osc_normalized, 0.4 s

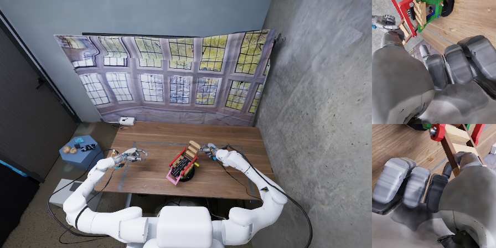R 559 -94 229, -1 82 -57, -65 43 63, 10, tips -48 -158 229, -46 -174 228, -23 -147 130, -4 -151 127, 16 -156 123. L 480 302 238, -28 -89 -37, 89 -10 -44, 37, tips -71 143 224, -69 189 224, -30 149 127, -9 149 125, 11 154 120. Camera -87 5 1293, 65 0 -76, 2 -100 1

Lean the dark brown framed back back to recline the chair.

[-0.045, -0.055, -0.029, 0.050, 0.089, -0.107, 1.00, 0.000, 0.000, 0.000, 0.000, 0.000, 0.000, 0.000, 0.000, 0.000, 0.000, 0.000, 0.000, 0.000, 0.000, 0.000, 0.000, 0.000, 0.000, 0.000, 0.000, 0.000, 0.17, 0.000, 0.000, 0.000, 0.000, 0.000, 0.000, 0.000, 0.000, 0.000, 0.000, 0.000, 0.000, 0.000, 0.000, 0.000]
